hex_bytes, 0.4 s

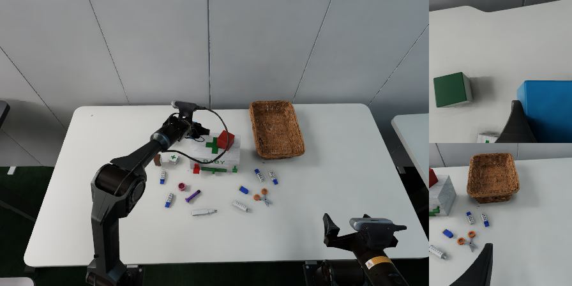R 349 677 209, -2 50 87, 100 5 0, 98. L -86 805 589, 10 81 58, 98 1 -18, 49. Camera 963, 1 84 55, 100 -1 0

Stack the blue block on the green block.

80080080080080080000083856E93D8B98086F49CE
